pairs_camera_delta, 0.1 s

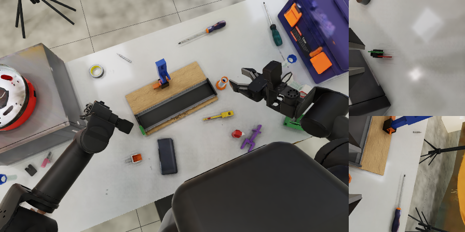R 237 -145 745, -57 -50 65, 74 -66 13, 59. L -336 -20 825, -51 -9 86, -43 89 -15, 26. Camera 893, 0 -19 -98

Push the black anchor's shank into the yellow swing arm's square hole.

R: position x=+0 y=+0 z=+0 grip=+1 | L: position x=-16 y=-18 z=+2 rotation rx=+0.4 ry=-2.6 rz=+3.9 grip=-1
